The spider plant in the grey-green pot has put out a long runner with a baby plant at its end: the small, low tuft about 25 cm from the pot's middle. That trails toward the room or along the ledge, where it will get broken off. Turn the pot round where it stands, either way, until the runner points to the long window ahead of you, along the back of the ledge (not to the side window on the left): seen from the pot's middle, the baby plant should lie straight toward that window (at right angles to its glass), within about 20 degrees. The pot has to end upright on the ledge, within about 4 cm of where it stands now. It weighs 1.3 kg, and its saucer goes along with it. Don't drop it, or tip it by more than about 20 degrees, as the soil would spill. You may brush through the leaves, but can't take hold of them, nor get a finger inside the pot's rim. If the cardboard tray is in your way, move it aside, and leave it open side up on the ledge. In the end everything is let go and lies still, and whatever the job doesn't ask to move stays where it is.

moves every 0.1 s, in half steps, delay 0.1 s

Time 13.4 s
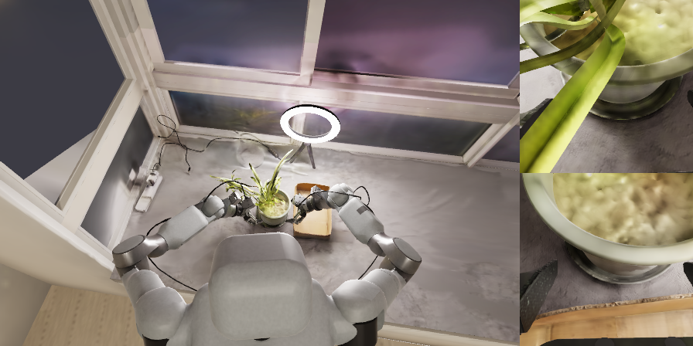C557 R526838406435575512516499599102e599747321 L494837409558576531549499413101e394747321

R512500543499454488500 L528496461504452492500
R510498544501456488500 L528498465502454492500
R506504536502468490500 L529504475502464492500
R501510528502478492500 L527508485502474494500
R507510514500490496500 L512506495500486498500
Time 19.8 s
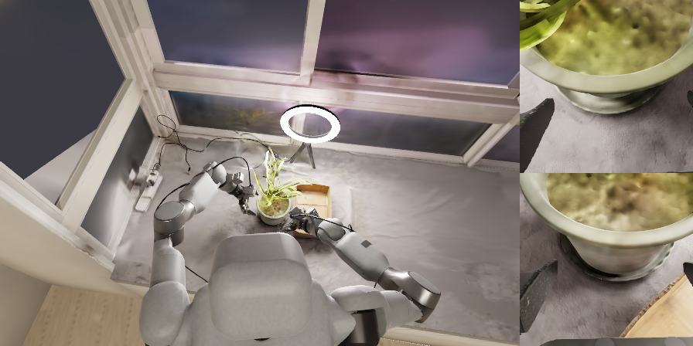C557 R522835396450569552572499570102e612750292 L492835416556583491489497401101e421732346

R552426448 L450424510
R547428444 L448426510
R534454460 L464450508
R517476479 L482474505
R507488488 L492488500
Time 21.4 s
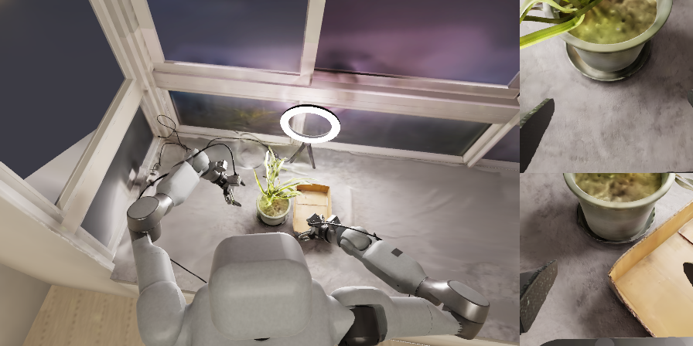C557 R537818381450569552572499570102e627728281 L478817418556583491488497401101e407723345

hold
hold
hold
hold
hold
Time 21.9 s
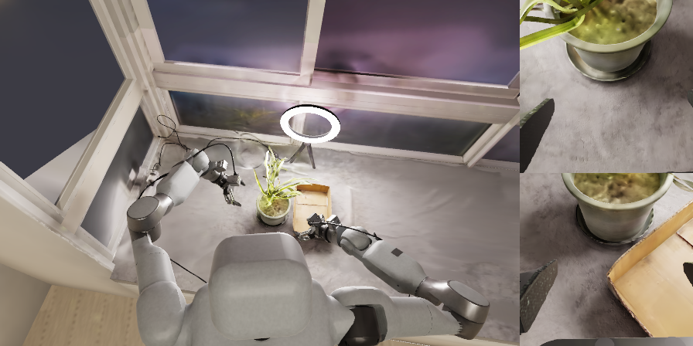C557 R537818381450569553572499570102e627728281 L478817418556582491488498401101e407723345

hold
hold
hold
hold
hold
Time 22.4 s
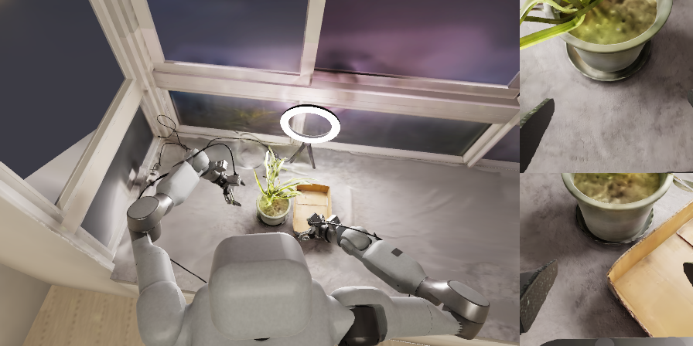C557 R537818381450569553572499570102e627728281 L478817418556582491488498401101e407723345

hold
hold
hold
hold
hold
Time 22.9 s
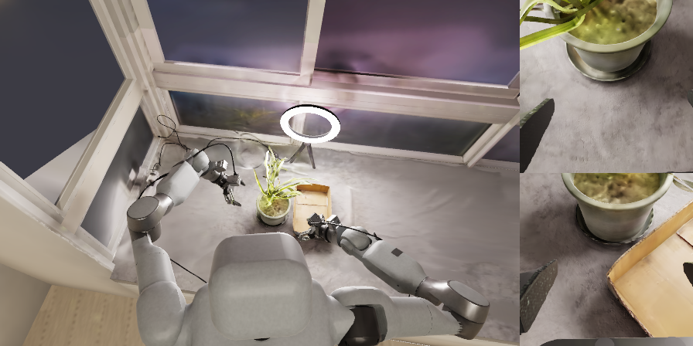C557 R537818381450569553572499570102e627728281 L478817418556582491488498401101e407723345

done
